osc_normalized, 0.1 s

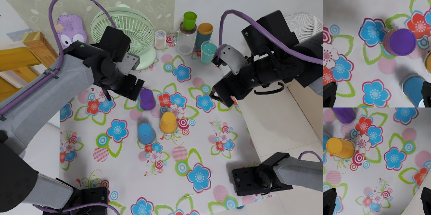R 250 -177 256, 33 28 -90, 60 -80 -3, 89. L 327 116 177, 27 -15 -95, -51 -86 -2, 90. Camera -7 35 715, 42 -5 -91, -12 -99 0

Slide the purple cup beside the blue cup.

[0.028, -0.150, 0.056, 0.009, -0.014, -0.174, -0.99, 0.014, -0.060, -0.082, 0.005, 0.004, -0.020, -1.00]
